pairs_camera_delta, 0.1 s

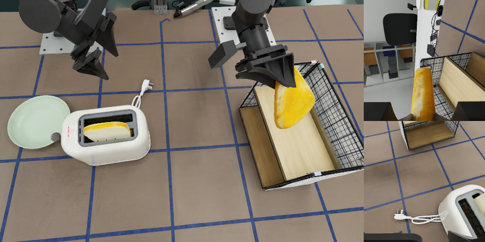R -191 -147 556, 65 42 63, -20 90 -39, 74. L 239 -76 479, 32 95 -1, -18 7 98, 27. Camera 702, 6 -41 -91

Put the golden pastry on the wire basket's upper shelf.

R: position x=+0 y=+0 z=+0 rotation rx=+0.0 ry=+0.0 rz=-0.1 | L: position x=+35 y=+6 z=-3 rotation rx=+0.1 ry=-5.2 rz=-9.2 grip=-2
